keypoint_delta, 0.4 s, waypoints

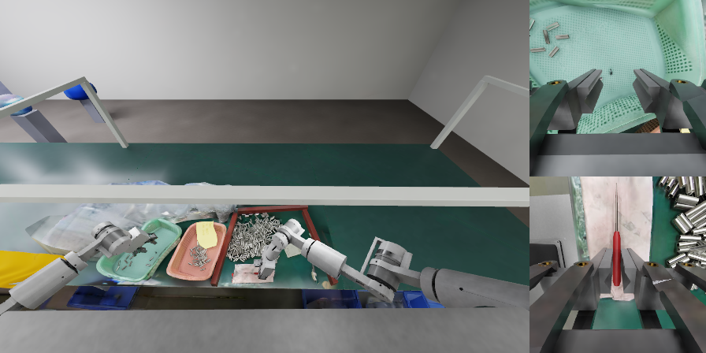R -24 934 298, -21 98 1, 7 0 100, 10. L -574 860 397, -13 95 29, 66 -13 74, 38. Base. Camera 966, 0 70 72, 100 1 0

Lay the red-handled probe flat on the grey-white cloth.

R502504502499500485501500515 L500500500503500503497501496
